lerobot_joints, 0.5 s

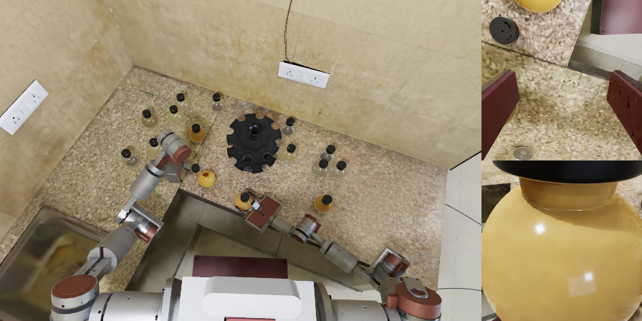R joints 123 -70 -152 -84 38 14 0, 448 2 43, 58 75 -31, 79 -61 0, 82. L joints -127 -91 126 -95 -24 124 48, 524 279 160, 0 0 -100, -100 4 0, 60. Camera 39 29 1300, 44 0 -90, 3 -100 2
{"right_j1.pos": 123.4, "right_j2.pos": -70.3, "right_j3.pos": -151.7, "right_j4.pos": -84.0, "right_j5.pos": 38.3, "right_j6.pos": 14.1, "right_j7.pos": 0.1, "right_grip.pos": 98, "left_j1.pos": -126.9, "left_j2.pos": -90.5, "left_j3.pos": 125.5, "left_j4.pos": -94.8, "left_j5.pos": -24.3, "left_j6.pos": 123.9, "left_j7.pos": 48.0, "left_grip.pos": 72}

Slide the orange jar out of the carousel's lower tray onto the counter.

{"right_j1.pos": 122.5, "right_j2.pos": -70.8, "right_j3.pos": -150.9, "right_j4.pos": -82.9, "right_j5.pos": 40.2, "right_j6.pos": 13.8, "right_j7.pos": -3.0, "right_grip.pos": 93, "left_j1.pos": -126.9, "left_j2.pos": -90.5, "left_j3.pos": 125.5, "left_j4.pos": -94.8, "left_j5.pos": -24.3, "left_j6.pos": 123.8, "left_j7.pos": 48.0, "left_grip.pos": 72}
